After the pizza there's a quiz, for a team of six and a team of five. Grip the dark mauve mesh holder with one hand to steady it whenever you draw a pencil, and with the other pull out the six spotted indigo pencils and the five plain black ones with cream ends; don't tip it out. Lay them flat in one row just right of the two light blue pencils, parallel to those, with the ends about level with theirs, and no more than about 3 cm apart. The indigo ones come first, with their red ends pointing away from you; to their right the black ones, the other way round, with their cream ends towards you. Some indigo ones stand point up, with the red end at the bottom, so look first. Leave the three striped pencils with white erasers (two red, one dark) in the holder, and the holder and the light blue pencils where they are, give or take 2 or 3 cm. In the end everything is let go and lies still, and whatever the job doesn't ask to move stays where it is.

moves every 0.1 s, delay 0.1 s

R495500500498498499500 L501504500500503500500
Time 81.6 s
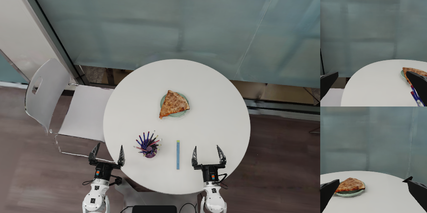C562 R551771340495495600600498505108e537760199 L435764339514503599599499487107e442758198

R491500500496495498500 L503508499499506500500
R479499500492489496483 L506518499499513502500
R471499499488484494483 L509526498499519502500
R463495499486480492473 L509535498497523503500
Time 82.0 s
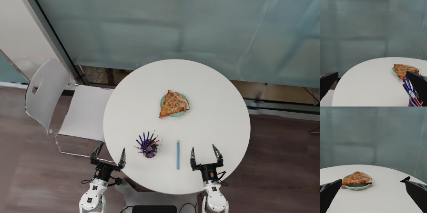C562 R543772340480508598598495521092e543761200 L439771338532505595595499468107e434759201

R458495500485478491481 L511538499497526504500
R456492501486477490472 L513538500498527504500
R457492501485477490481 L514538500498527503500
R457492501485477491472 L518537501497527503500
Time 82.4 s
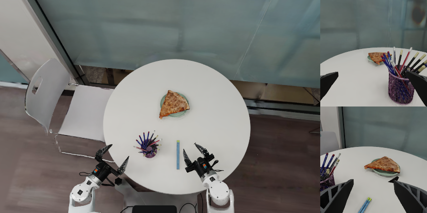C562 R526773339453537580584493553057e560764211 L445787337566510574575501434107e417761214

R457491502486477491481 L519536503497527503500
R462493502487480492477 L520529505498524503500
R466494503489482493485 L519524507498521502500
R476496502492487495488 L516514506499515501500
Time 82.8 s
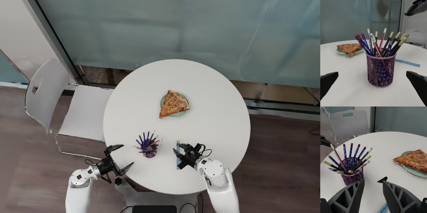C562 R509771339438558553564499577025e575767234 L454800338588514546546500411107e408764232

R486497502496492496494 L510507506499508501500
R494500500498496498500 L505503502500504501500
R498500500
hold
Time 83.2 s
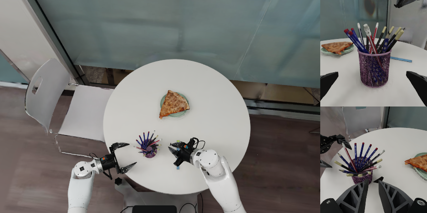C562 R506770339436561546558500581020e580766246 L456801339591515539540500408107e408765240

hold
hold
Re513492503
Re525483505
R501502500e527480506
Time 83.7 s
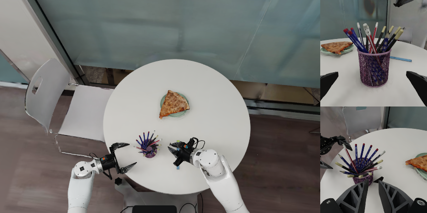C562 R506770339436561546558500581020e585762247 L457802339591515539540500408107e408765240

Re526478506
Re525477506
Re524475507
Re523474507
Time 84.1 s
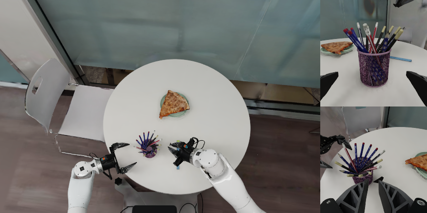C562 R506770339436561546558501581020e596753250 L457802339591515539539500408107e408765240

Re521473508
Re520471508
Re518470509
Re516470509
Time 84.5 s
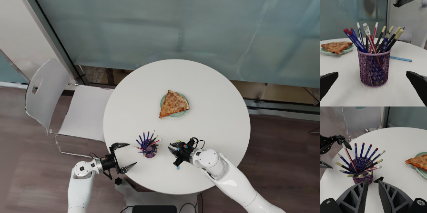C562 R506770339436561546558501581020e604741254 L457802339591515539539500408107e408765240

Re515469510
Re513468510
Re511467511
Re509467511
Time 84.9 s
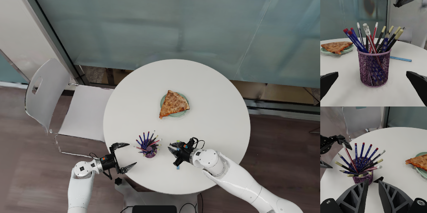C562 R505770339436561546558501581020e609728259 L457802339591515539539500408107e408765240

Re507467511
Re505466512
Re503473509
R502500500
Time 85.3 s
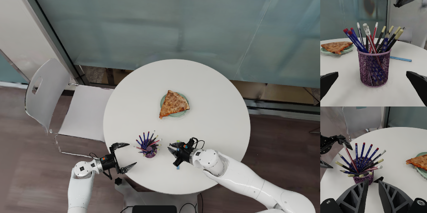C562 R506771339436562546558500581020e611717264 L457802339591515539539500408107e408765240

hold
hold
hold
hold
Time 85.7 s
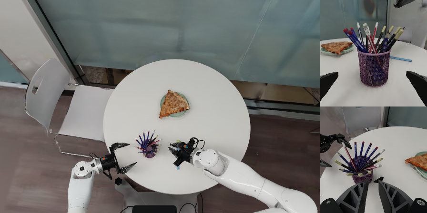C562 R506771339436562546558500581020e611715265 L457802339591515539539500408107e408765242

R496500498498501499500 L504503504500502500500
R493501496496502498500 L507506508500504500500
R487501494493503495500 L519508514500508500500
R485502493490505492500 L529511517500511500500
R483500492490505493500 L536508516500509499500e509500539
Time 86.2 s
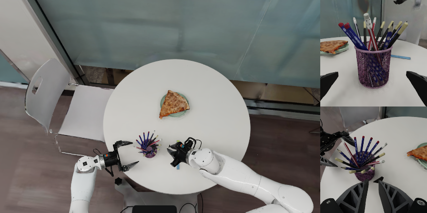C562 R503773337445572542564505577020e608716272 L463805344595516528529500404107e410765251

R484500493491505493500 L539507514499506499500e509499530
R486501495491504493500 L534507508499504500500
R488501496492504494500 L528504507
R492500499495503496500 L521503505
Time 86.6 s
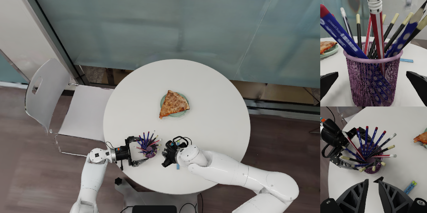C562 R498774334456583534571509570020e602718283 L477808348596516523523500403107e414766260

R494499499497501498500e492489515 L517501504
R498499500e496489509 L509501502500500500460
L503500501500500500460
L501500501500500500460
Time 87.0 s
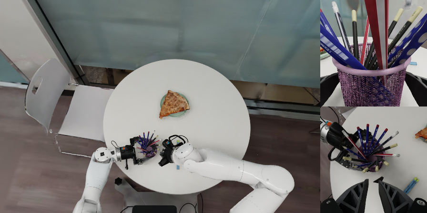C562 R497774333458585532571509569020e599716287 L481809349596516522523500403086e416767262

L501500501500500499460
L500500500500500499460
L500500500500499500460
hold
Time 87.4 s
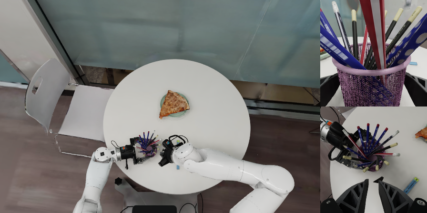C562 R496774333458585532571509569020e599716287 L481809349596516523523500403086e416767262

hold
hold
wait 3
R494501507500502500500
R489502514500504500500
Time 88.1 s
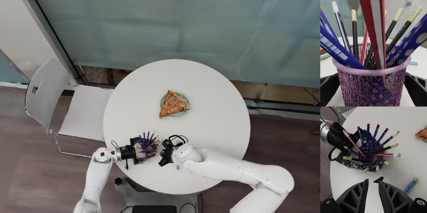C562 R496774334458585533572509568020e597717289 L481809349596516523523500403086e416767262

R478504527500509501500
R470506539500515502500
R465508543499519502500
R465510543499521502500e449508532
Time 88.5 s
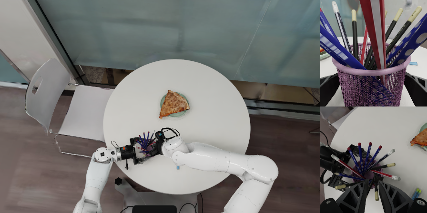C562 R485776349464584541585511552020e584720300 L481809349596516523523500403086e416767261

R469511536500520502500
R475513530500518501500
R483519518499512501500
R489524508499507501500
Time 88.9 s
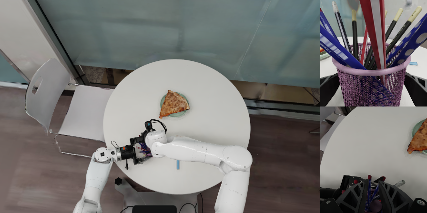C562 R473781362473583549595513529020e568724308 L481809349596516523523500403086e416767261

R496524502499503500500
R496522498
R498516499
R499513498
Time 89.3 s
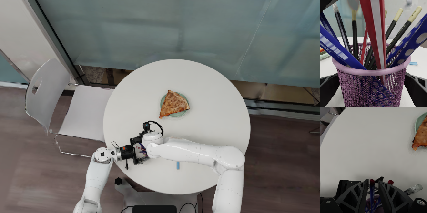C562 R472789363475583550596513526020e564727308 L481809349596516523523500403086e416767261

R499507499500500500481
R500503499500500500481
R499501499500500500494
R500501499500500500495
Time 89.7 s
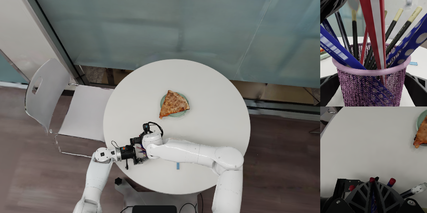C562 R472790363475583550596513526006e564728308 L481809349596516523523500403086e416767261

R500501499500500500495
R500501499500500500495
R499492505
R499483511
R498470521
R498462526
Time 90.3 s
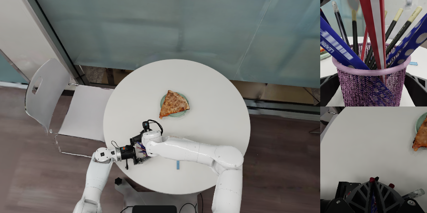C562 R472785366475584549596513526006e563724309 L481809349596516523523500403086e416767261

R500452528
R503447526
R510446528492506497495
R516448528483512493495
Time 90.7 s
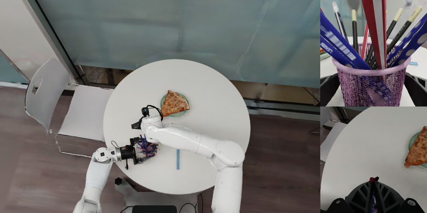C562 R474767376479588544597512522006e558714312 L481809349596516523523500403086e416767261

R514457524487511495495
R512471515492508497495e481465503
R507489506496503498495e492478501
R504494506
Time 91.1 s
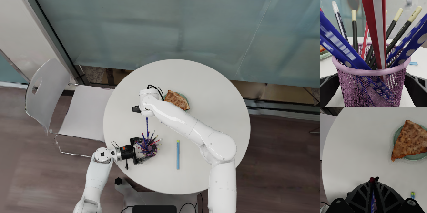C562 R478753382489594533599509510006e550703315 L481809349596516523523500403086e416767261

hold
hold
hold
R507498501
R515495502
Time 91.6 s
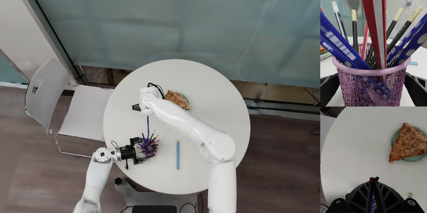C562 R479754382489594533599508510006e552701314 L481809349596516523523500403086e416767261

R535491503499501500495
R549487503e539483492
R555500498499502500495e546486488
R555515491499502498495
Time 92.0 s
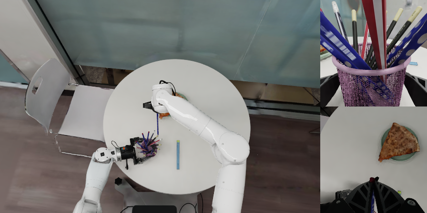C562 R497751383489594532599508509006e564699312 L481809349596516523523500403086e416767261

R542535480497501498495
R531545475497501498495
R524552470495502498495
R521552469494503498495e520511489
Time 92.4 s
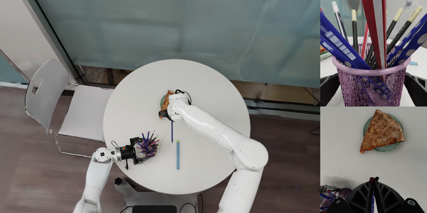C562 R512767374493596528600506505006e578703306 L481809349596516523523500403086e416767261

R519552468494503498495e516510490
R521551468494503497495
R520549469493503497495
R519548469493503497495
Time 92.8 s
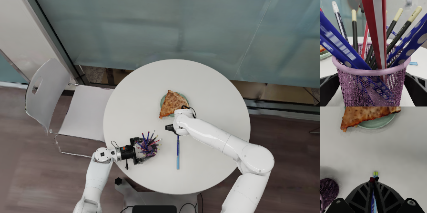C562 R520788362498598520600503500006e584709303 L481809349596516523523500403086e416767261

R516540477494503498495
R513534483495502498495
R508530497
R505530505
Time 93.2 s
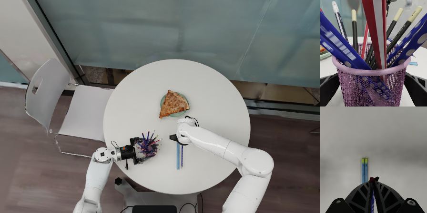C562 R525802356501599514600500497006e584714301 L481809349596516523523500403086e416767261

R502532509
R502535509
R502532505
R502526502
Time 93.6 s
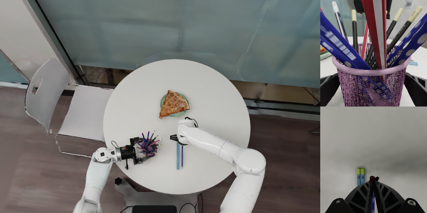C562 R525815360500599514600500497007e581719303 L481809349596516523523500403086e416767261

R501518500499501500514
R501513499499501500508
R500506499
R500502499
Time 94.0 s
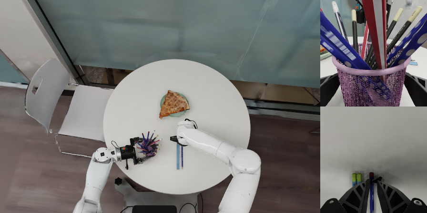C562 R526820361501599513600500496015e579722303 L481809349596516523523500403086e416767261

hold
hold
hold
R499493499501498501500
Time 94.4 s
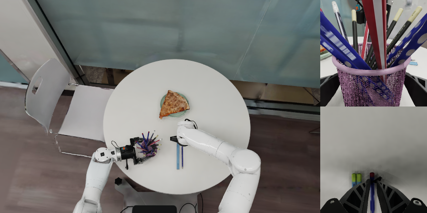C562 R526820361501599513600500496014e580722303 L481809349596516523523500403086e416767261

R498485498502496501500
R493467493504490503505
R487453487506483506505
R481447483507482507500
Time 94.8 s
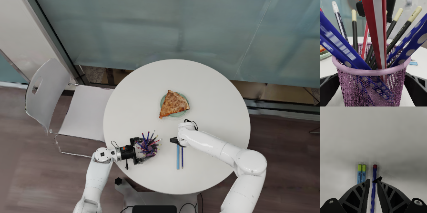C562 R523809357494598518599504511018e585717300 L481809349596516523523500403086e416767261

R477448480506483506500
R473449478506483506500
R472450479507483506500
R469455480506484505500
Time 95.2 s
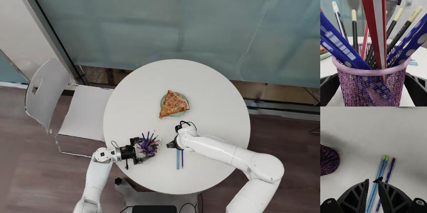C562 R513789347481595523593510536018e592710296 L481809349596516523523500403086e416767261

R466459481506485505500
R472474486504489504500
R479488492503493502500
R489496497501497501500
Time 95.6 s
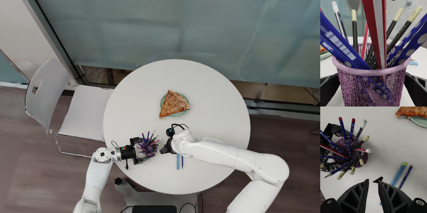C562 R502779341472593524586512550018e593707295 L481809349596516523523500403086e416767261

R496497499
R499498500
R500498501
R500498501
R500498501
R500498501
R500498501
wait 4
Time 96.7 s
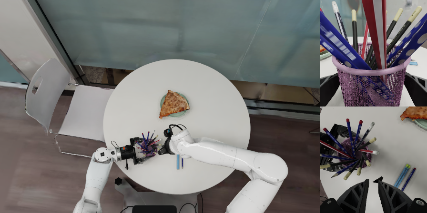C562 R501778341471593524585513551018e591707297 L481809349596516523523500403086e416767261

R492501504502502500500
R485503508504504499500
R469506516506506498500
R457507523508507498500
R452507526507506498500
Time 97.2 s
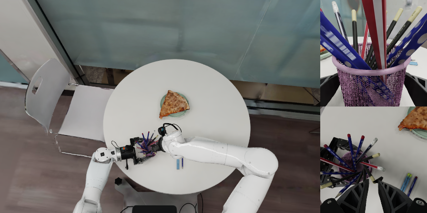C562 R489778349475590536590507544018e581708304 L481809349596516523523500403086e416767261

R454506530507507498500
R461507529506506499500
R467509524504505499500
R481517515503504499500
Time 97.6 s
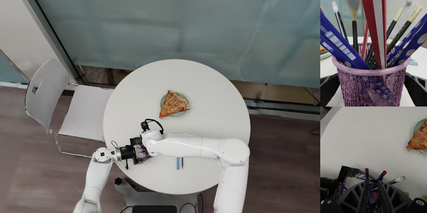C562 R472780361480587545593502536018e563711312 L481809349596516523523500403086e416767261

R491524505
R499527499
R500523498
R501517497
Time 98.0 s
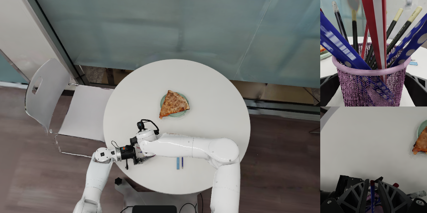C562 R470789362481586547594501535018e557715313 L481809349596516523523500403086e416767261

R501513497
R500508498500501500482
R500505499500501500482
R500503499500500499494
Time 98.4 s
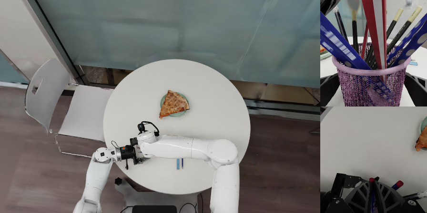C562 R470791362481586547594502535006e557717313 L481809349596516523523500403086e416767261

R500502499500500499495
R500502499500500500495
R500502499500500500495
R498494505
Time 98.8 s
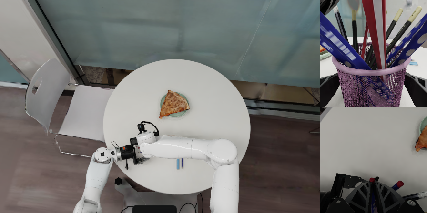C562 R470791362482586547594501535006e556716313 L481809349596516523523500403086e416767261

R495485511
R492472521
R490465526
R492455527
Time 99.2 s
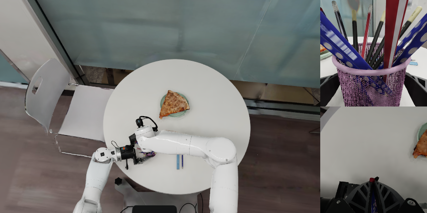C562 R468782369482587546594501535006e554711314 L481809349596516523523500403086e416767261

R494448525
R509445523494508499495
R522447520486516497495
R521458515489515498495
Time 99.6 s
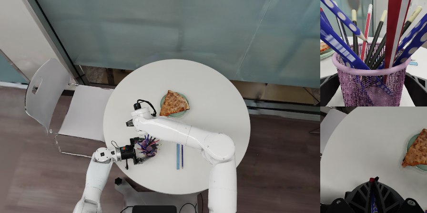C562 R472762377489592537597502524006e549702315 L481809349596516523523500403086e416767261

R515471508493510499495
R508489502496504499495
R502496503
hold
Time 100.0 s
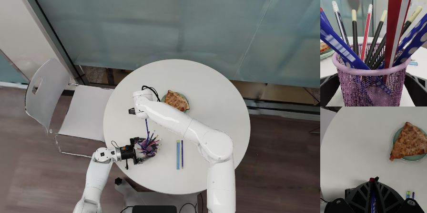C562 R475754379493594532599503515006e547697315 L481809349596516523523500403086e416767261

hold
R507499498
R515497496
R534493493499501500495
R548490491499502500495
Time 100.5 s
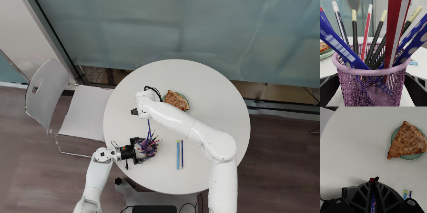C562 R482754377493595531599502516006e554696313 L481809349596516523523500403086e416767261

R554501489498503499495e549488487
R552514484498503499495e547491484
R546531483497503498495
R537543481496503499495
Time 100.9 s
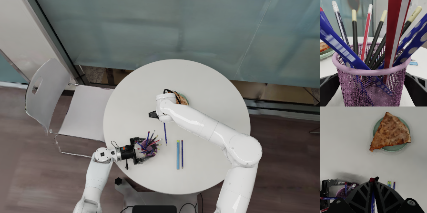C562 R504758372495596529599502510006e571695309 L481809349596516523523500403086e416767261

R530552478495503499495
R529554478495504499495
R528553478495505499495
R529552477494505499495e517515490
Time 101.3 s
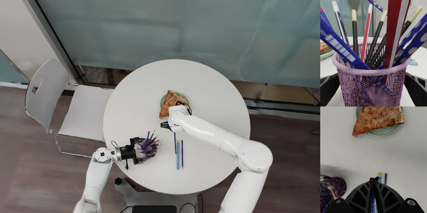C562 R516778364497597524600502504006e581703304 L481809349596516523523500403086e416767261

R530550477494505499495e515514490
R531547479494505498495
R525540483495504498495
R521534487496503499495
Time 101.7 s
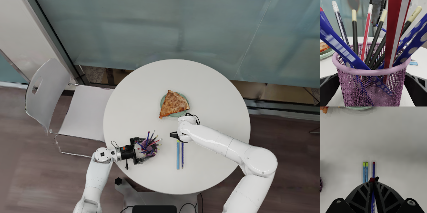C562 R527797356500599516600500498006e587709301 L481809349596516523523500403086e416767261

R513530497498502500495
R508529504
R503532507
R502535508
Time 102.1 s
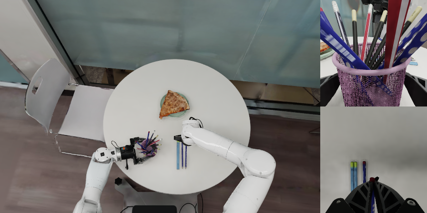C562 R530808358500599516600501496006e586714300 L481809349596516523523500403086e416767261

R502531504
R502525501
R502518500499500499514
R502514498499500499508
